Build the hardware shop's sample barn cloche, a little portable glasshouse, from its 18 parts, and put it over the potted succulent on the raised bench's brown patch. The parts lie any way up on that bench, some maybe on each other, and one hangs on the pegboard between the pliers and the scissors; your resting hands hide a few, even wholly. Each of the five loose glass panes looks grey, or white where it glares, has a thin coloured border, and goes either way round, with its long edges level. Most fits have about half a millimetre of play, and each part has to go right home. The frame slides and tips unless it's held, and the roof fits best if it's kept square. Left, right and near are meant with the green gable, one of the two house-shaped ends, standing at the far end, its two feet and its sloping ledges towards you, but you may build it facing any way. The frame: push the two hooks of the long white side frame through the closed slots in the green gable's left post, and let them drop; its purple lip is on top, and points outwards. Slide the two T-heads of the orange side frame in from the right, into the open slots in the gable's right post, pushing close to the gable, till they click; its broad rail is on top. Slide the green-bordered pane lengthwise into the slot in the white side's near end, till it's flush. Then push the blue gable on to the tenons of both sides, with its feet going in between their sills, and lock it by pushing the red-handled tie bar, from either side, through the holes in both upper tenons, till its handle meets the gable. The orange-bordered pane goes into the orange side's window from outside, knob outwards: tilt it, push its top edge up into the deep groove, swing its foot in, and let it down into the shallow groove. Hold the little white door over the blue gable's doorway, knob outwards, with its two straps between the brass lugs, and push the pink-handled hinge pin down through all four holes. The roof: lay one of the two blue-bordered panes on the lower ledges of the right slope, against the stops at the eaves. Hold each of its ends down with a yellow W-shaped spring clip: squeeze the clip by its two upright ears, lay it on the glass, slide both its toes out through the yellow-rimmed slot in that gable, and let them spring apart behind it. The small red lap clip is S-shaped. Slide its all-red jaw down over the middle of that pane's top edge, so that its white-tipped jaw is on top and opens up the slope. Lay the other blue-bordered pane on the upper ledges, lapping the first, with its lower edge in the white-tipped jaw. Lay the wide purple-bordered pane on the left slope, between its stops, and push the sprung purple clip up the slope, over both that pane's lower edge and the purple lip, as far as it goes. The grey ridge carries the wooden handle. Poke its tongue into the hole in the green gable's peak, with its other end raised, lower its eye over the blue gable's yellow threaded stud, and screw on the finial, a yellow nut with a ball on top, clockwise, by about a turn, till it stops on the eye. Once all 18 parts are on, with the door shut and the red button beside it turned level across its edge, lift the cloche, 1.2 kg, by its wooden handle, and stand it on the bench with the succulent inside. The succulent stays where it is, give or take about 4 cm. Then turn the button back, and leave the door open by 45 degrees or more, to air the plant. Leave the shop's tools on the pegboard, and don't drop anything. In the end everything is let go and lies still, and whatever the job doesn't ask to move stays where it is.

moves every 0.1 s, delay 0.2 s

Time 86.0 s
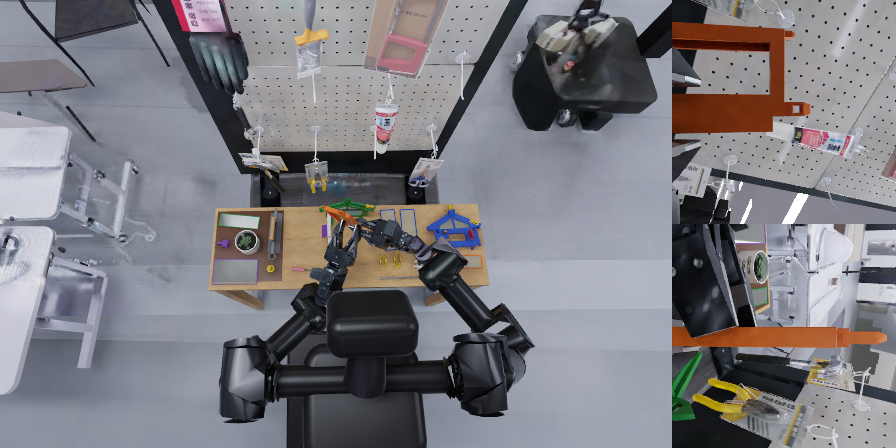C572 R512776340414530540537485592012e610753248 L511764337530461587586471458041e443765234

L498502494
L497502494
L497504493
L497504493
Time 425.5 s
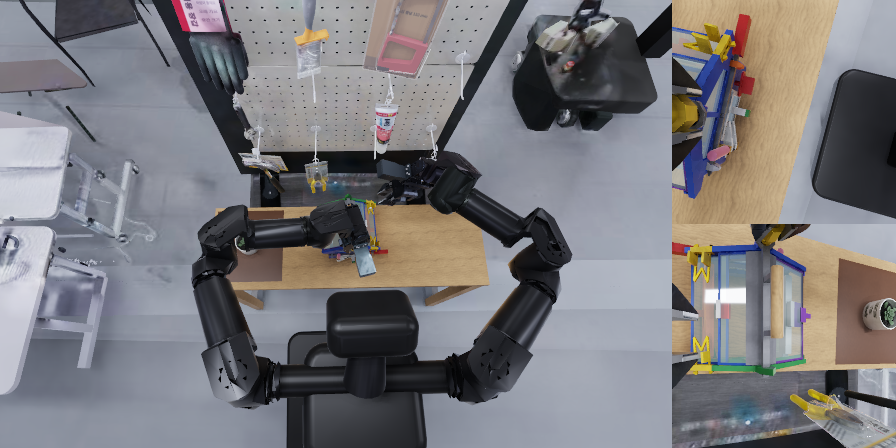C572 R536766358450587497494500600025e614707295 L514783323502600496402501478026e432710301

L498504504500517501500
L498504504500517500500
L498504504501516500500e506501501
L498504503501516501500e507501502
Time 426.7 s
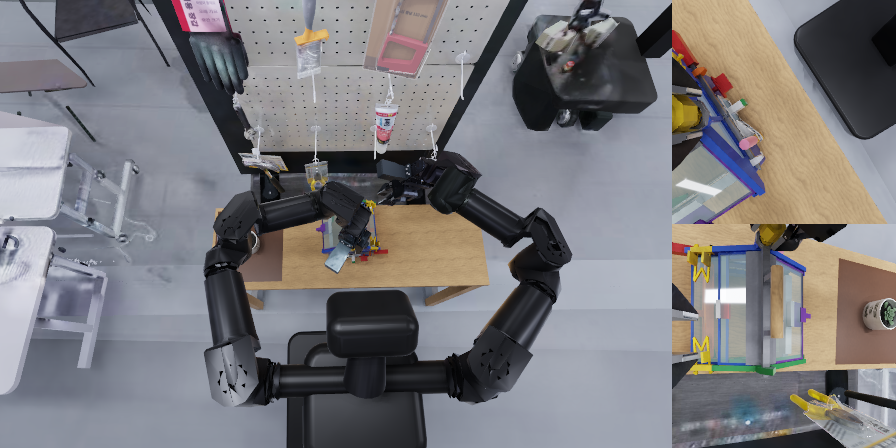C572 R536766358450587497494500600025e614707295 L513784323499600496417501556026e444704305

L498503503500517501500e513506500
L500501500499516500500
L500500501500517500500
L500500501500516500500
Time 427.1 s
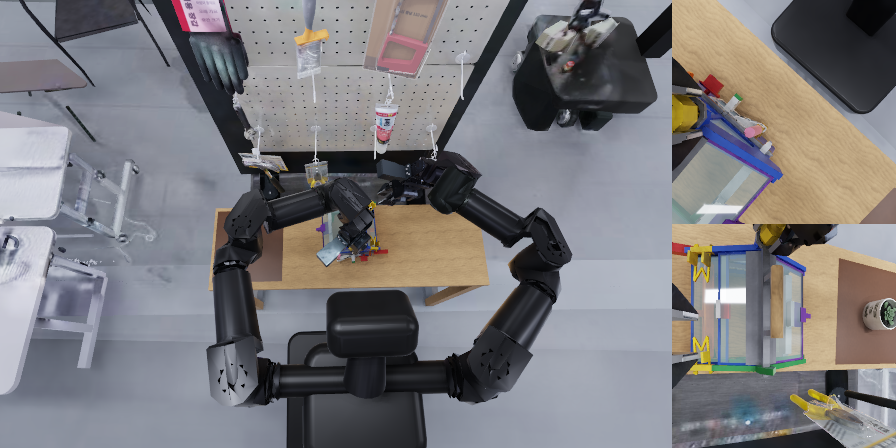C572 R536766358450587497494500600025e614707295 L513784323497600497435501576026e450705306

L500500501500515500500
L500500501500514499500e507495501
L500500501500513499500e505492502
L499499501501513501500
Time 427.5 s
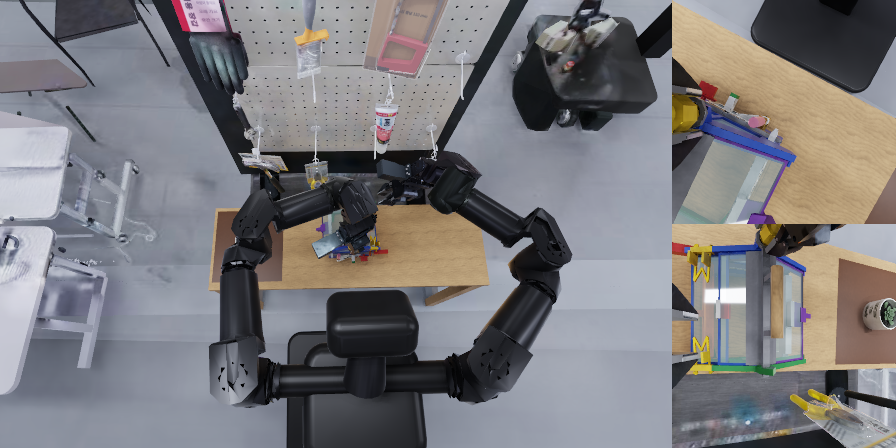C572 R536766358450587497494500600025e614707295 L513785324498600497456502590026e454706306

L499499501501511501500
L500500501500511500500
L500500501500511500500e500489502
L499499501501511500500
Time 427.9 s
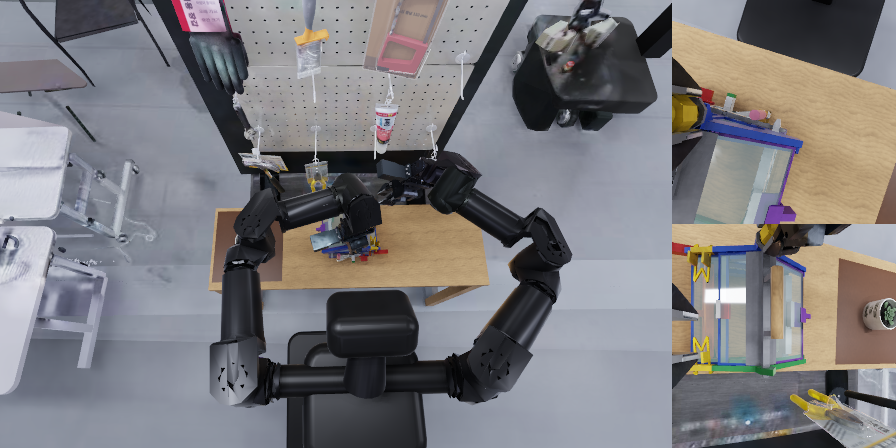C572 R536766358450587497494500600025e614707295 L513785324497600497470502595026e455704307

L499499501501511500500
L499500501501511500500e500478503
L499500501501511500500e501472503
L498499502501510501500
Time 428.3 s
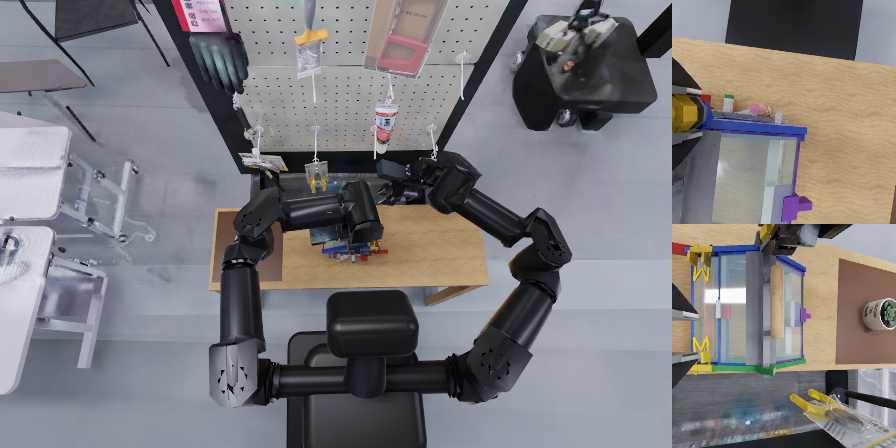C572 R536766358450587497494500600025e614707295 L513785324497600498486502599026e455699307

L499499502501510501500
L499500502501509500500
L499500501501509500500e502482500
L499500501500505500500e502486500
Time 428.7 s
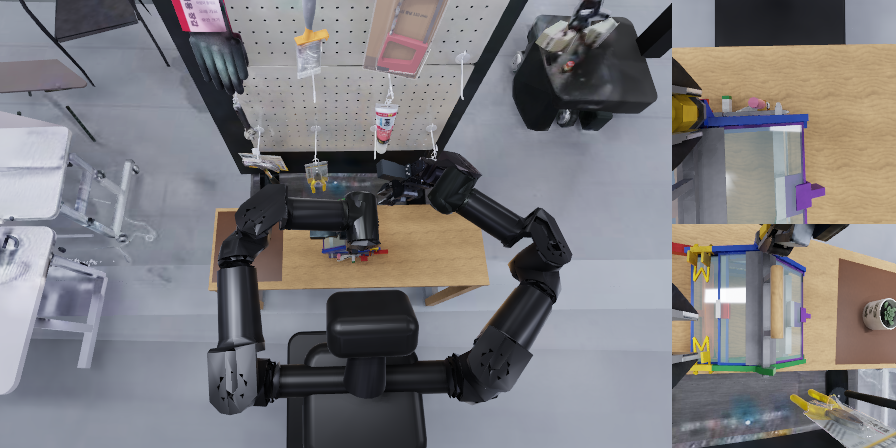C572 R536766358450587497494500600025e614707295 L513785324497600498502502600026e456691308

L498499502
hold
hold
hold
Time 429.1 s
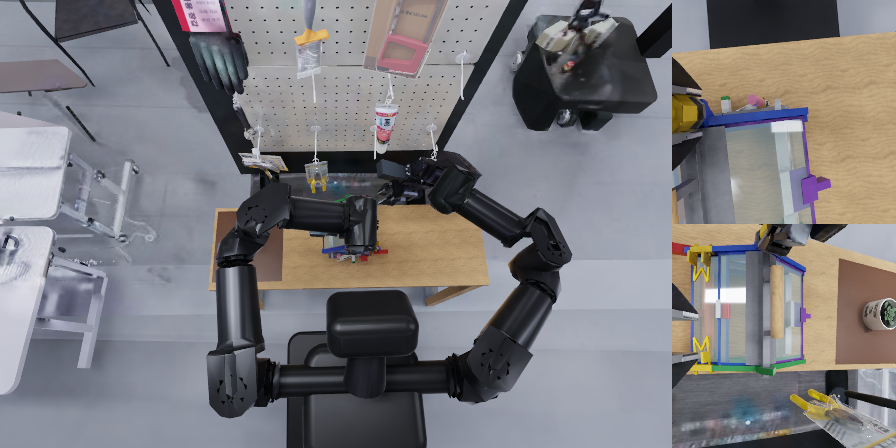C572 R536766358450587497494500600025e614707295 L513785324497600498505502600026e456687308

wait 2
L500501501501505502506
L501501500501510503500
L500502500501513502500
L500501500500514500500
L500500500500515500500
L500500500500516500500e495496500
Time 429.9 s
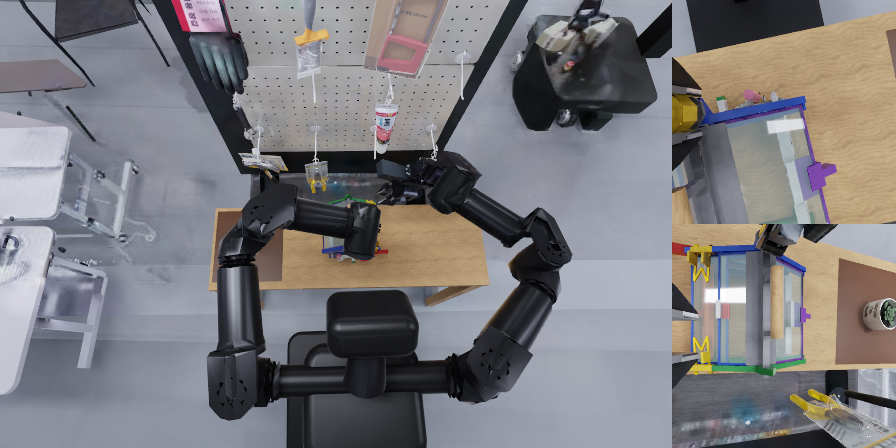C572 R536766358450587497494500600025e614707295 L513785324494600500522502597026e457684308

L500501500500517500500e493499500
L500501499500516499500
L500501499500517500500
L500501500500517500500
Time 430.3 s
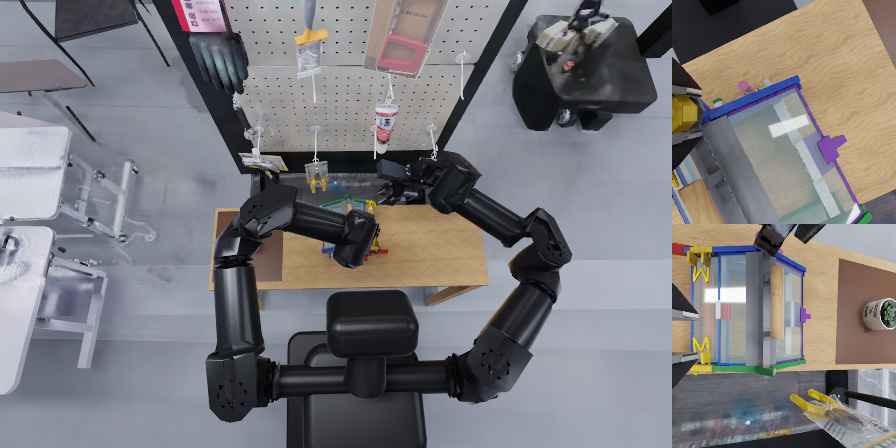C572 R536766358450587497494500600025e614707295 L513785324494600501545501589026e456681307

L500501500500517500500e492499500
L500501500500517500500e490503501
L501501499500517499500
L501501499500517500500
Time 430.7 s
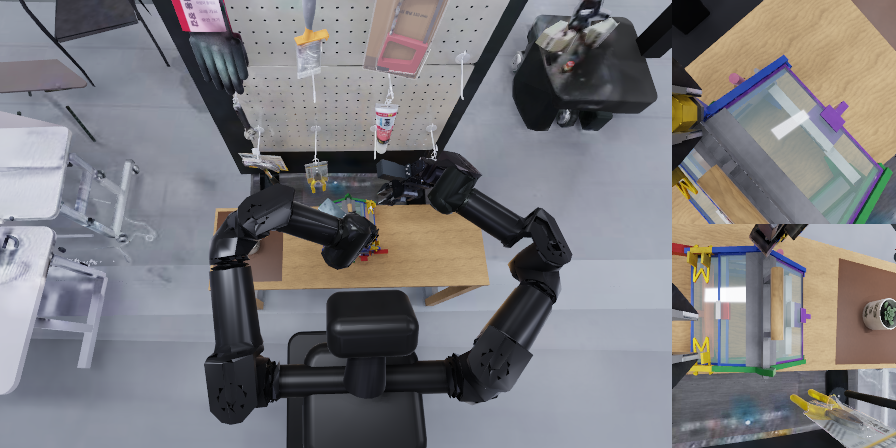C572 R536766358450587497494500600025e614707295 L513785325495600503567502574026e454678307

L500501500500517500500
L500501500500517500500e489505500
L501501500500517500500e488507501
L501501498499516499500
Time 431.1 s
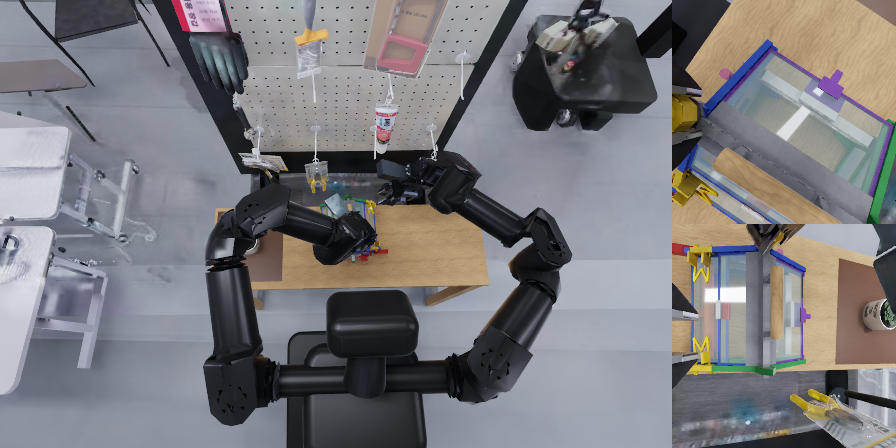C572 R536766358450587497494500600025e614707295 L513785325495600505584501554026e451677307

L501500500499517499500
L501500501500517500500
L501500501500516500500
L501500501500515500500
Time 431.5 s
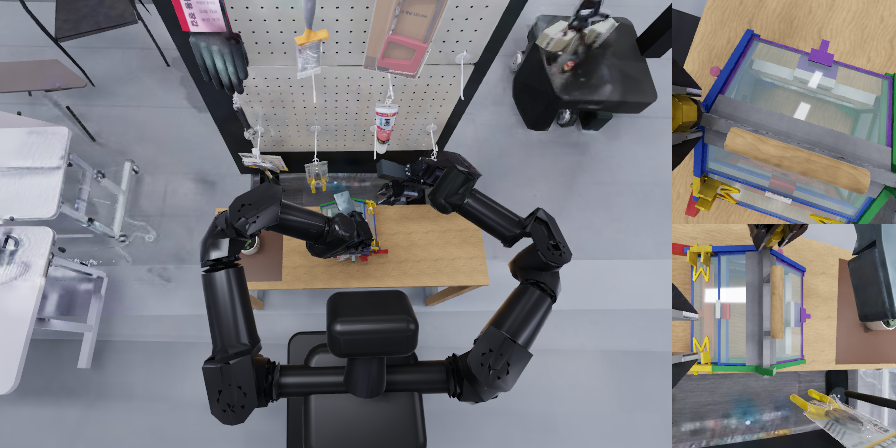C572 R536766358450587497494500600025e614707295 L513786324497600505595501530026e449677306

L501500501500514500500
L501501501500514500500
L501500501500513500500e510490498
L501500501500511500500e511489498
